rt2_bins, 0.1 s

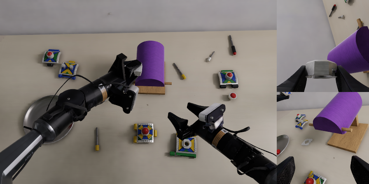R 260 -114 200, 69 63 -36, 52 -77 -37, 79. L 359 28 284, 67 -64 -37, -31 21 -93, 40. Camera 10 -1 872, 43 3 -90, 1 -100 -3

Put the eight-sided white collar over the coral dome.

0 123 132 129 134 129 133 55 117 126 127 123 136 122 255
